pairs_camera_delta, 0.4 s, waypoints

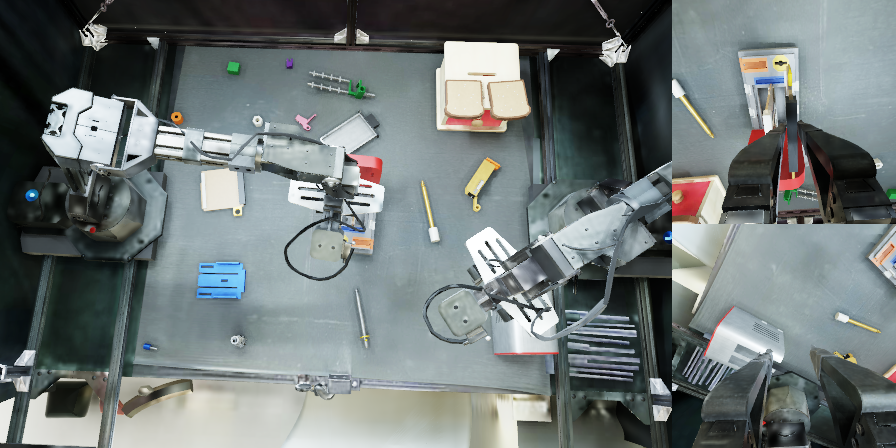R 229 104 773, -8 31 95, -52 -82 22, 31. L 5 -29 916, 3 26 96, -99 -11 6, 9. Camera 1035, -1 -26 -97

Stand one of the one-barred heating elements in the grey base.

R: position x=+4 y=+5 z=+3 rotation rx=+0.0 ry=+0.9 rz=-0.9 grip=+1 | L: position x=+0 y=-4 z=+26 rotation rx=+0.4 ry=-0.5 rz=-0.1 grip=-9
